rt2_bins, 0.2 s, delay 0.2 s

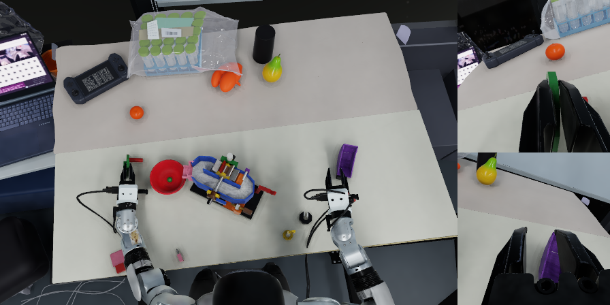R 346 -252 127, 99 -3 -10, 1 -95 32, 24. L 389 330 65, 100 8 1, 8 -95 -32, 7. Camera 64 33 1021, 36 0 -93, -1 -100 -1

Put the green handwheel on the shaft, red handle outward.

0 128 128 128 128 128 128 181 126 126 140 130 127 125 255
